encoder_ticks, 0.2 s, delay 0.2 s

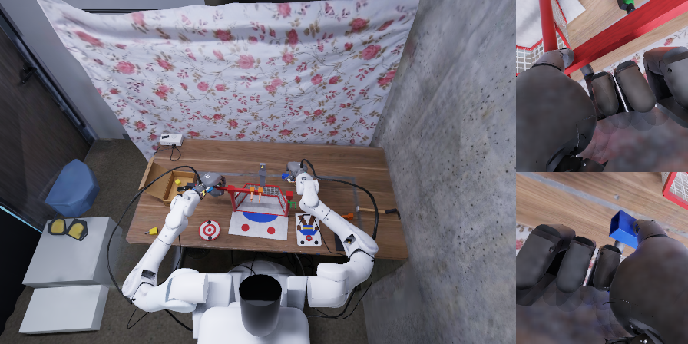R joints -18 -46 -49 -115 -33 -49 41, 637 -130 191, 11 21 -97, -95 30 -5, 16, tips -37 -149 233, -38 -174 234, -13 -139 139, 5 -144 129, 24 -149 124. L joints 60 51 1 -130 34 11 -38, 527 187 235, 15 -26 -95, 99 8 13, 9, tips -50 159 220, -51 177 222, -25 148 130, -6 152 122, 13 163 111. Camera -184 -19 1426, 56 3 -82, 3 -100 -1
1846,1524,1485,737,1667,1492,2512,16,-37,-149,233,-38,-174,234,-13,-139,139,5,-144,129,24,-149,124,2729,2631,2060,569,2440,2177,1620,9,-50,159,220,-51,177,222,-25,148,130,-6,152,122,13,163,111

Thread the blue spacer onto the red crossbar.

1865,1480,1440,513,1590,1370,2630,0,-37,-149,233,-38,-174,234,-13,-139,139,5,-144,129,24,-149,124,2729,2631,2060,569,2440,2177,1620,0,-50,158,220,-51,176,222,-25,148,130,-6,152,122,13,163,111
